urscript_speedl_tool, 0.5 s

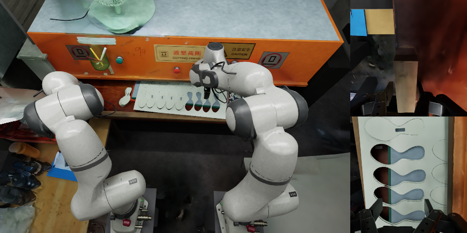R 172 983 687, 0 100 0, 11 0 99, 76. L -449 1087 606, 34 94 -2, 4 1 100, 45. Camera 1107, -1 88 47, 100 1 0

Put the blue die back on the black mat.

speedl(in_tool([0.001, 0.002, 0.005, 0.00, 0.00, 0.00]), a=5) # right
rq_move(34) # right
speedl(in_tool([0.001, -0.009, 0.000, 0.00, -0.01, 0.00]), a=5) # left
rq_move(163) # left
